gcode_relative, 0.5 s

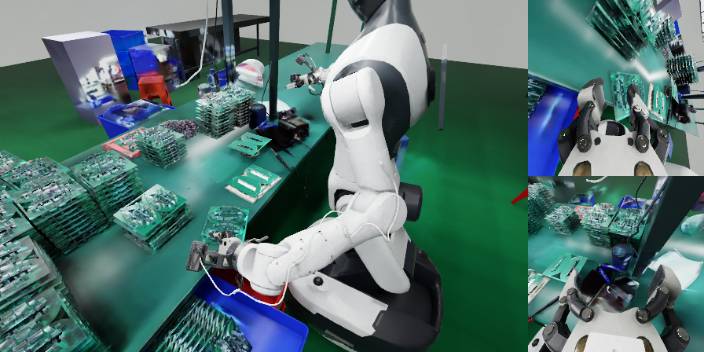R 455 -337 278, 92 27 -29, 27 -96 -1, 120. L 253 546 85, 90 -14 -41, 20 -70 68, 37. Camera -118 861 703, 40 -67 -62, -86 -51 0

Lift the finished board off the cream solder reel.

T2 G91 G1 X-56.1 Y-20.0 Z-21.8 A-12.6 B-2.4 C2.7 S35.7
